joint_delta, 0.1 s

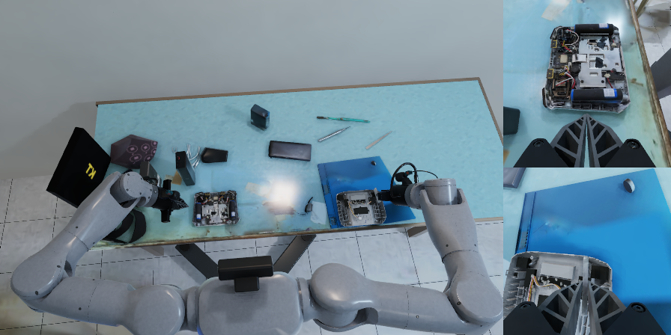R joints -30 14 8 -93 81 47 34, 317 -469 71, 32 32 -89, 9 -95 -31, 4. L joints -6 -14 26 -106 -38 10 -56, 335 200 56, -1 -56 -83, -100 2 0, 0. Camera -14 -10 1219, 38 -3 -93, -8 -100 -1

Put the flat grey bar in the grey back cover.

R486517456508541475591497
